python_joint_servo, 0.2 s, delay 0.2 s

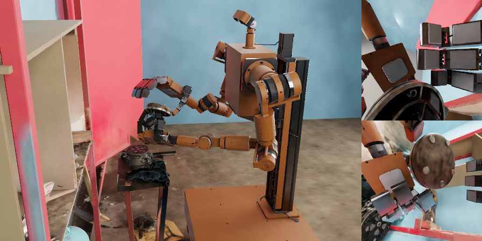R joints 110 -95 -135 -96 -123 20 139, 417 73 359, 20 59 -78, -97 22 -8, 114, tips -129 -32 146, -226 -161 109, -202 -193 107, -175 -220 93. L joints -76 -106 -65 91 -150 -4 -150, 469 25 337, -29 -45 85, 35 -87 -34, 0, tips -140 70 117, -118 88 111, -67 85 94, -46 110 85. Camera 509 1779 923, -9 -93 -34, -100 10 0
right.servo_j([1.911, -1.654, -2.351, -1.681, -2.155, 0.348, 2.432])
right.gripper.move(0.114)
right.move_thumb(-0.129, -0.032, 0.146)
right.move_index(-0.226, -0.161, 0.109)
right.move_middle(-0.202, -0.193, 0.107)
right.move_ring(-0.175, -0.220, 0.093)
left.servo_j([-1.318, -1.849, -1.127, 1.593, -2.612, -0.070, -2.613])
left.gripper.move(0.000)
left.move_thumb(-0.140, 0.070, 0.117)
left.move_index(-0.118, 0.088, 0.111)
left.move_middle(-0.067, 0.085, 0.094)
left.move_ring(-0.046, 0.110, 0.085)

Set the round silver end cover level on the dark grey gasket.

right.servo_j([1.938, -1.645, -2.380, -1.667, -2.096, 0.377, 2.393])
left.move_thumb(-0.140, 0.070, 0.116)
left.move_index(-0.118, 0.089, 0.111)
left.move_ring(-0.046, 0.109, 0.084)
